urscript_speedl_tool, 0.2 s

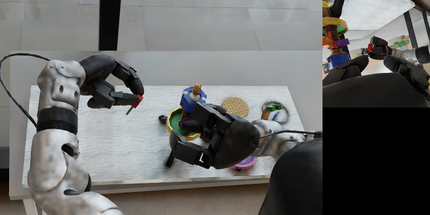R 108 563 405, -75 39 54, -65 -27 -71, 26, tips -20 82 123, -19 116 116, -53 60 56. L 36 593 488, 86 30 -40, 35 22 91, 10, tips 1 74 125, 0 91 128, 42 40 58. Camera 780, 11 78 62, 99 -14 0

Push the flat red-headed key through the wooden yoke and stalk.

speedl(in_tool([0.003, 0.001, -0.005, 0.00, 0.00, 0.00]), a=5) # right
rq_move(195) # right
set_thumb([0.000, 0.000, 0.000]) # right
set_index([0.000, 0.000, 0.000]) # right
set_middle([0.000, 0.000, 0.000]) # right
speedl(in_tool([-0.027, -0.025, 0.022, 0.13, -0.69, -0.11]), a=5) # left
rq_move(255) # left
set_thumb([0.000, 0.000, 0.000]) # left
set_index([0.000, 0.000, 0.000]) # left
set_middle([0.000, 0.000, 0.000]) # left
